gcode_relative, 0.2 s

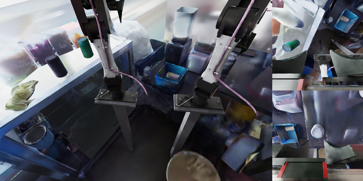R 298 -413 385, 42 -28 -86, -53 -85 2, 53. L 271 251 578, 45 0 -89, -1 -100 -1, 87. Camera -423 -3 818, 65 16 -74, 16 -98 -7

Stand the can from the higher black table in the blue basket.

T1 G91 G1 X-1.1 Y-1.6 Z-1.1 A0.1 B-0.2 C-0.6 S54.1
